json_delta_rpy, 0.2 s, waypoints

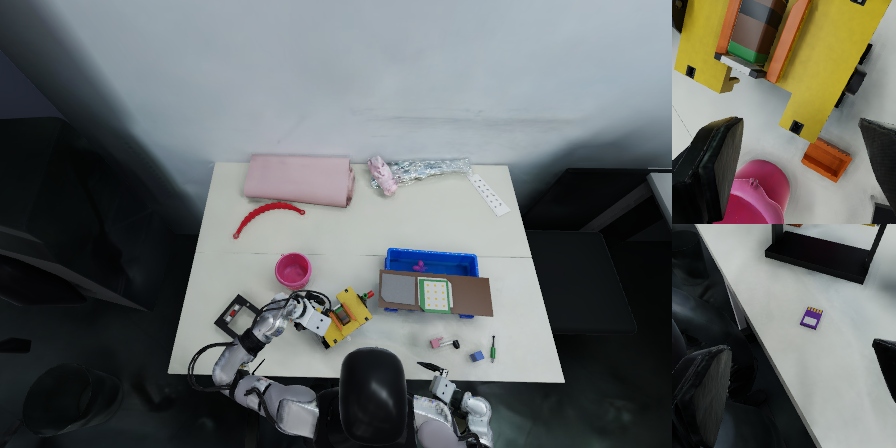R 88 -153 103, 41 82 -40, 90 -44 2, 80. L 243 125 167, 10 -40 -91, -82 48 -30, 67. Camera 15 51 1146, 47 3 -88, 4 -100 -1

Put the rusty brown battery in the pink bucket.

{"left": {"position": {"x": 2.5, "y": -21.6, "z": 2.6}, "rotation": {"roll": 9.0, "pitch": 1.2, "yaw": -6.8}, "grip": 0.82}}
